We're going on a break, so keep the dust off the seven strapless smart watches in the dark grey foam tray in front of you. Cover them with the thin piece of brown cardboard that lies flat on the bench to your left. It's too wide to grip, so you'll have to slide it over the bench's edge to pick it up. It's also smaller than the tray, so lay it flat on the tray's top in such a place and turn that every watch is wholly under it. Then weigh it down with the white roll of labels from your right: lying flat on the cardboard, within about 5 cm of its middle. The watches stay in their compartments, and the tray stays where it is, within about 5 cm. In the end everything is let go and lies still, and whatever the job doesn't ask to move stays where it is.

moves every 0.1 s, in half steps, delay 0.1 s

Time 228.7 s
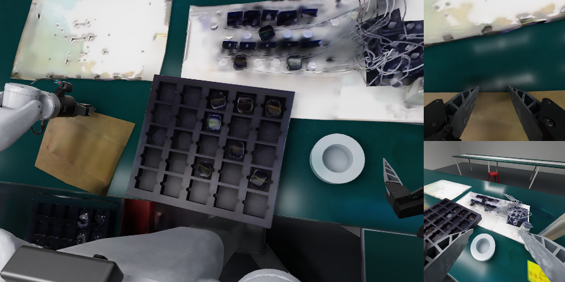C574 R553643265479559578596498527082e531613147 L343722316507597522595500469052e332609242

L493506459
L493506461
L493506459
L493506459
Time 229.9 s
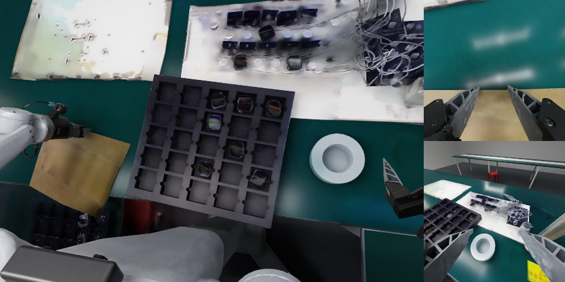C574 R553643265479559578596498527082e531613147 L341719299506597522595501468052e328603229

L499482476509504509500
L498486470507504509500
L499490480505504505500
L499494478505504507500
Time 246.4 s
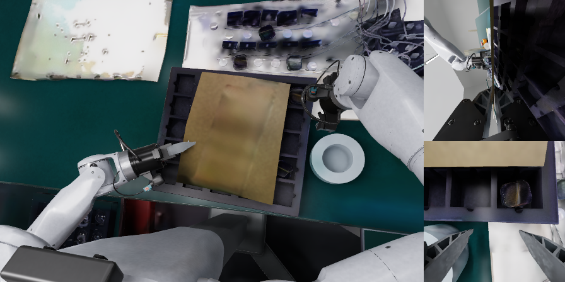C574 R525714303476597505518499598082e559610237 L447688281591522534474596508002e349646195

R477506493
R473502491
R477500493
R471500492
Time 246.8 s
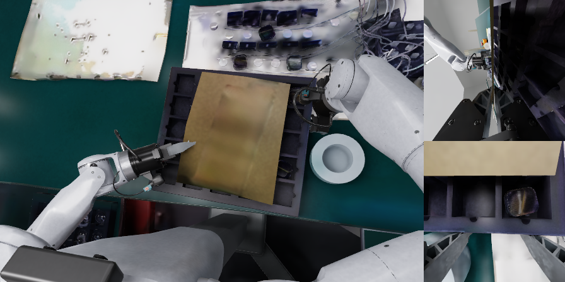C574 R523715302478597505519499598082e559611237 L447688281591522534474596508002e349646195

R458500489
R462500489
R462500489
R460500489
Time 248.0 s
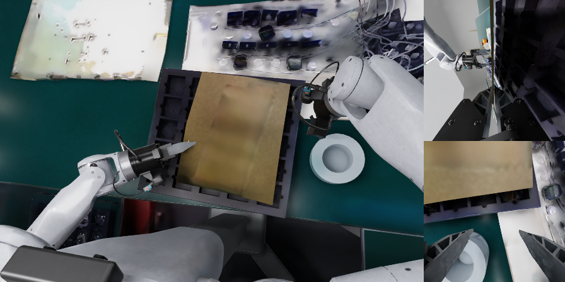C574 R526695297478597509541500591082e564605226 L447688281591522534474596508002e349646195

R512476502502508500500
hold
hold
hold
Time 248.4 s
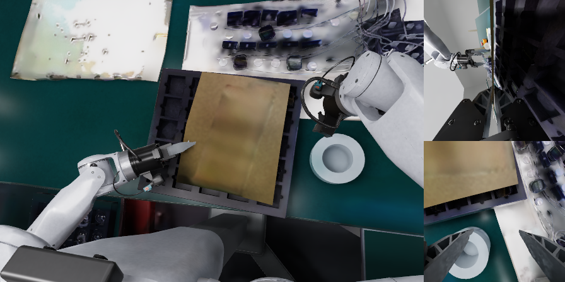C574 R526693297478597510543500590082e565603223 L447688281591522534474596508002e349646195

hold
L509500505
L515502510
L513500510
L513500508
L515502510500498500498
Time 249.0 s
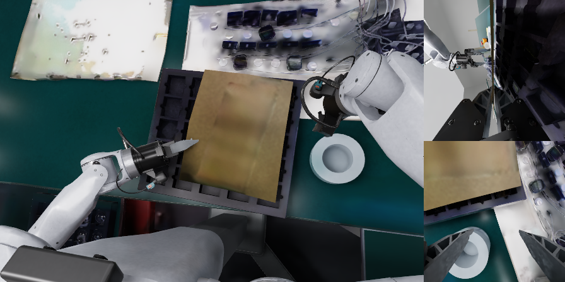C574 R526693297478597510543500590082e565603223 L449688283591522534473596508002e351648197

L517502510
L515500510
L513500510
L509500507
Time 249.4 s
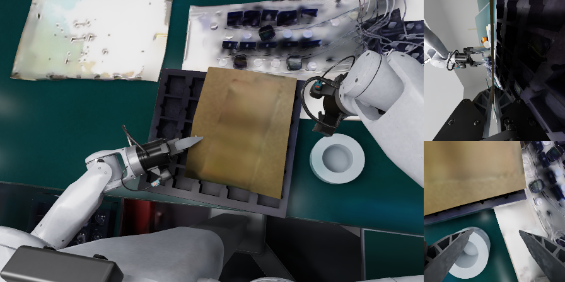C574 R526693297478597510543500590082e565603223 L452688285591522535474596508002e353651198

L508502503500498500498
L509504505
L509504505
L509504505
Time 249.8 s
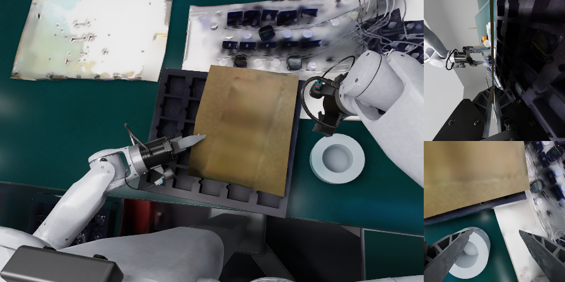C574 R526693297478597510543500590082e565603223 L454688286591522536474596507002e354652198

L509504505
L507502505
L507502505
L506502503
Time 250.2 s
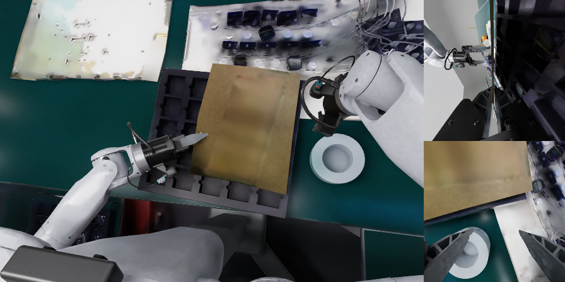C574 R526693297478597510543500590082e565603223 L455689287591522536474596507002e355653199

L504504501
L502508500
L502508500
L502508500
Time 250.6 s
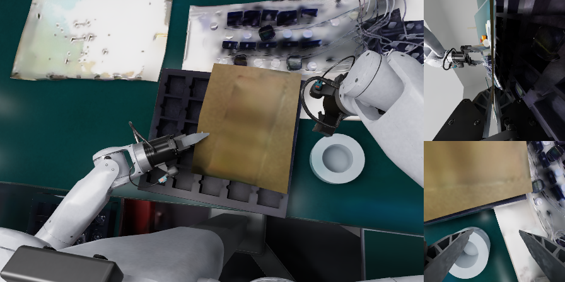C574 R526693297478597510543500590082e565603223 L455690287591522536473596507002e356654199

L500504500
L500504500
L500506500
L500508500
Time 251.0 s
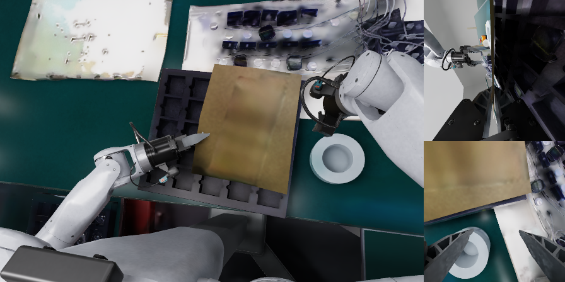C574 R526693297478597510543500590082e565603223 L455691287591522536474596507002e356654199

L502506500
hold
hold
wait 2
L500508502493498507540
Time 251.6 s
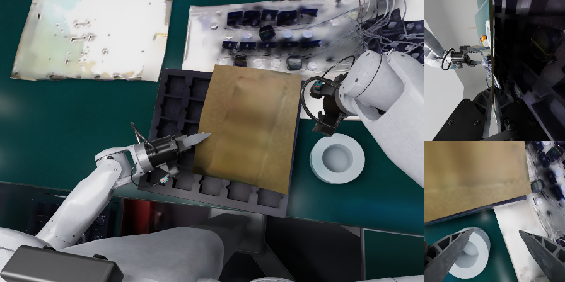C574 R526693297478597510543500590082e565603223 L456691287591522536474596507002e357654200

L501514504486496514540
L505510505480496519540
L505512507477496521528
L503510508477498521515
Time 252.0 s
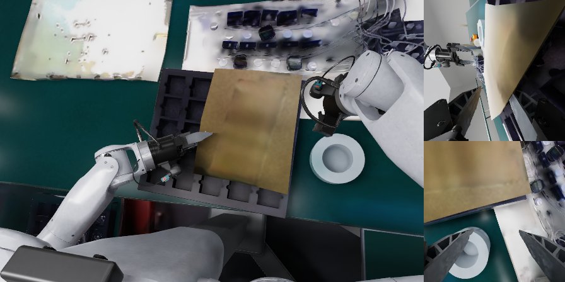C574 R526693297478597510543500590082e565603223 L455697287585541534460591491054e358656200

L501512508478498521505
L492502501488498514500
L483494496
L479498493
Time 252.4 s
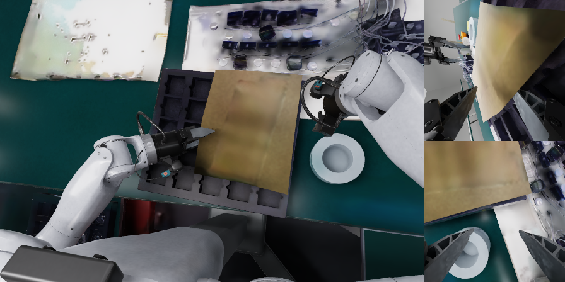C574 R526693297478597510543500590082e565603223 L453699288579553531451585482059e359657202

L479500491
L476498487
L478498489
L478498489
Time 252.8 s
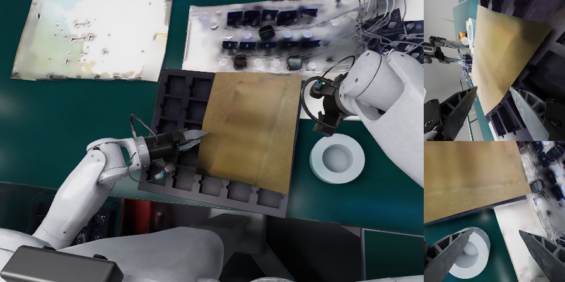C574 R526693297478597510543500590082e565603223 L449699286579553531451585482059e356654200

L476496489
L474498487
L455472480498496500500
L434444472498492500500
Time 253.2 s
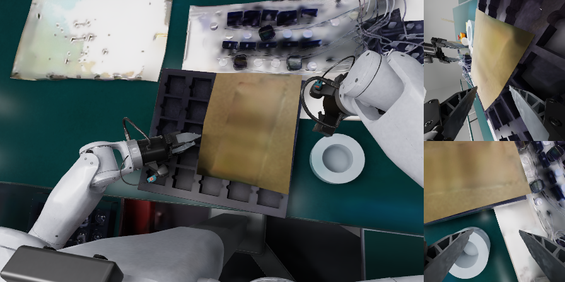C574 R526693297478597510543500590082e565603223 L443696284579552531452585480059e352648196

L423430470500490502500
L423428468500488502500
L423426466500488502500
L421428466498488500500
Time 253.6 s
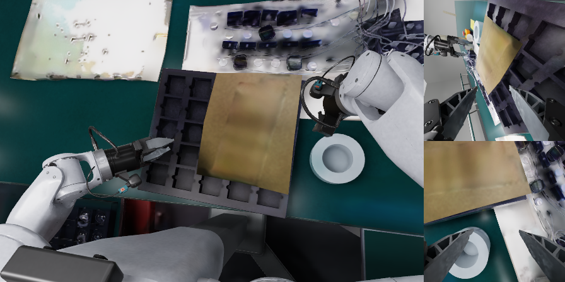C574 R526693297478597510543500590082e565603223 L425680278576553539453585476059e347632182

L421426468498488500500
L422426470500488502500
L453456480500492502500
L481488492
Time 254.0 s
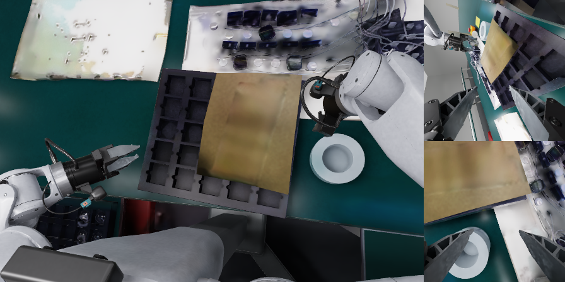C574 R526693297478597510543500590082e565603223 L413669273573553543455585473059e349621171

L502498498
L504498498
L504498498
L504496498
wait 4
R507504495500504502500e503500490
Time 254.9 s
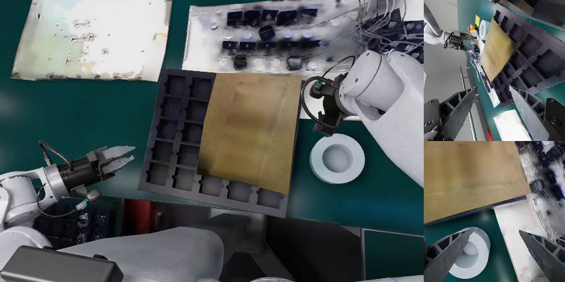C574 R526693297478597510543500590082e565603221 L414669273573553543455585473059e349620170

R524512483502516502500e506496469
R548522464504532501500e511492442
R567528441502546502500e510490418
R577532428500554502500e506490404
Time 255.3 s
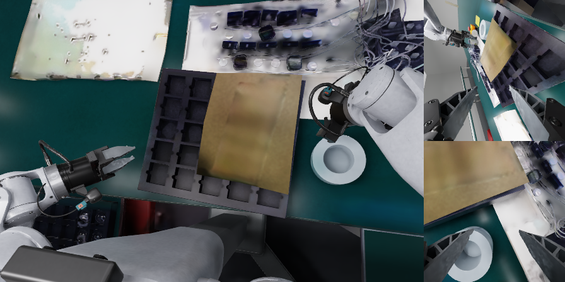C574 R533697292479596517560499580082e566602213 L414669273573553543455585473059e349620170

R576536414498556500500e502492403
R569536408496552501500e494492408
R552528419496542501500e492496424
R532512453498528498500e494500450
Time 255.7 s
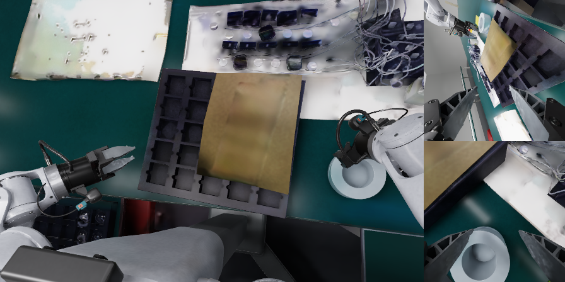C574 R546704276486597522584500554082e566601198 L414669273573553543455585473059e349620170

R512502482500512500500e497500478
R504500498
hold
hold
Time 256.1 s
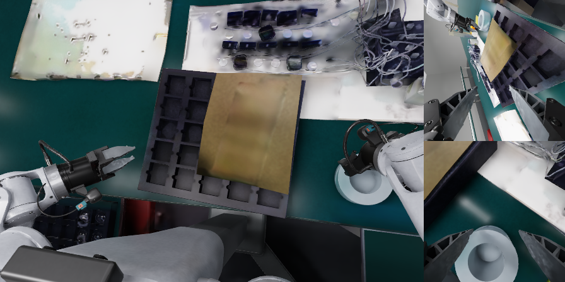C574 R547704274487597522587501550082e566601193 L414669273573553543455585473059e349620170

hold
hold
R511498493500500500474
R520498485500500500474
R526498481500500498485
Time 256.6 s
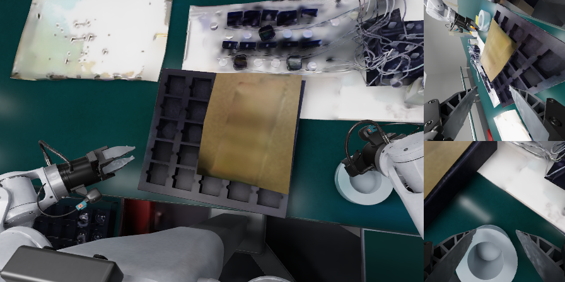C574 R549704272486597522586501550058e565601192 L414669273573553543455585473059e349620170

R522498483
R520498483
R524498483
R526498481
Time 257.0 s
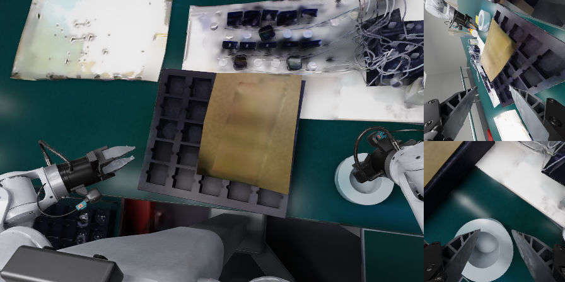C574 R553703269487597522586500551056e564600188 L414669273573553543455585473059e349620170

R526496481
R526496481
R526498481
R526502481
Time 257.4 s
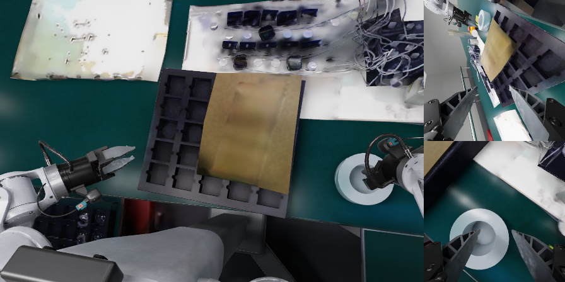C574 R558703265487597522586500551056e563599185 L414669273573553543455585473059e349620170

R524506481
R526508483
R524510481
R520510483
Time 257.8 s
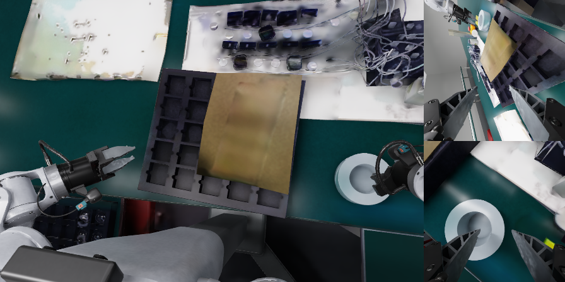C574 R563704262487597522586500550056e563599184 L414669273573553543455585473059e349620170

R509516491
R502522498
R496524502
R494520503
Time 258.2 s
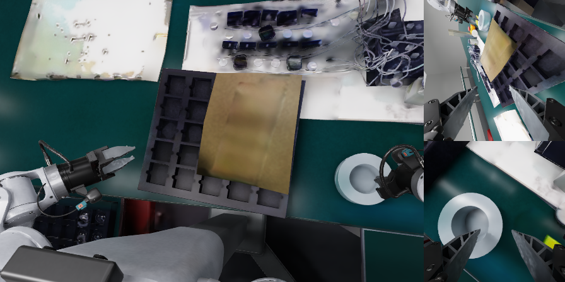C574 R564707262487597522587500550056e563599185 L414669273573553543455585473059e349620170

R494518503
R496518502
R498514502
R498512500
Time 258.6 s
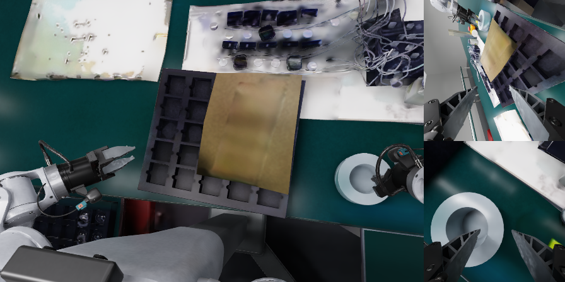C574 R563710262487597522587500550056e564600187 L414669273573553543455585473059e349620170

R498512500
R498514500
R498512500
R498510500
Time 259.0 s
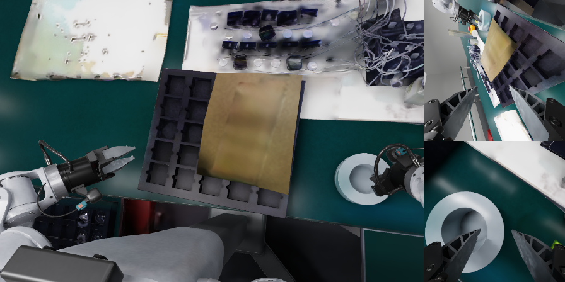C574 R563712263487597522587500550056e565600189 L414669273573553543455585473059e349620170

R498510500
R498510500
R498510500
R498508500
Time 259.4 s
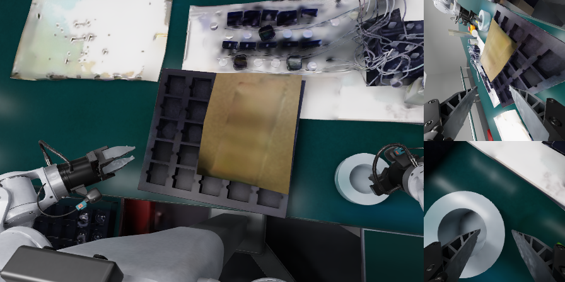C574 R563714263487597522587500550056e565600190 L414669273573553543455585473059e349620170

R498508500
R498508500
R498510500
R498510498
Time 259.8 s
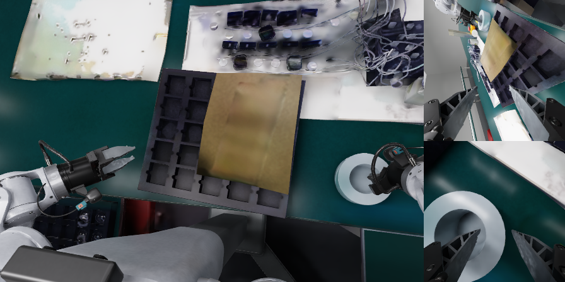C574 R562715264487597522587500550056e565600191 L414669273573553543455585473059e349620170

R498508498
R498508500
R498508500
R500506498
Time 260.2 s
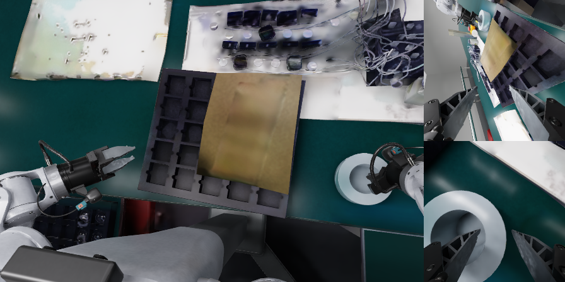C574 R562716264487597522587500550056e565601192 L414669273573553543455585473059e349620169

hold
hold
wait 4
R500500500500500500460
R500500500500500500460
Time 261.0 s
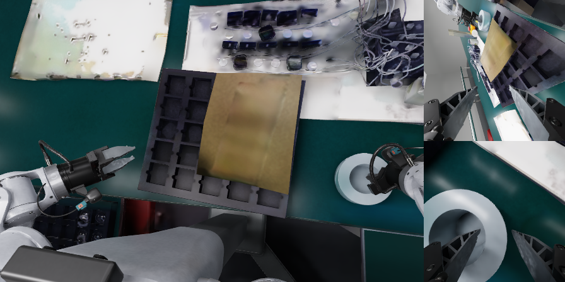C574 R562716264487597522586500550042e566601193 L414669273573553543455585473059e349620169

R500500500500500500460
R500500500500500500470
R500500500500500500470
R500500500500500500470
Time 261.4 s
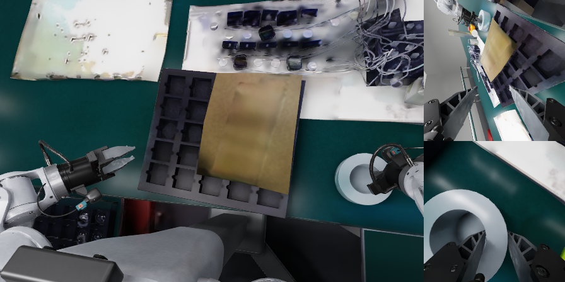C574 R562716263487597522586500550030e565601192 L414669273573553543455585473059e349620169

R500490500
R500482500
R499458504
R499440506
R499424508
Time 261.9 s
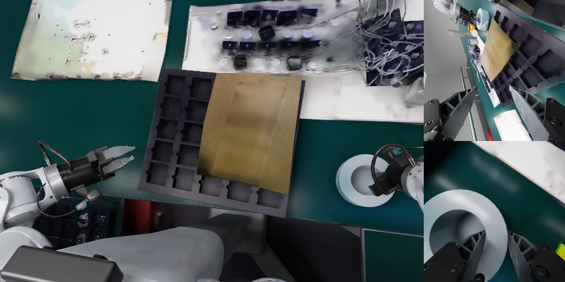C574 R562710263487597521586501551030e564600188 L414669273573553543455585473059e349620169

R499416508
R484412516
R471412522
R453416530
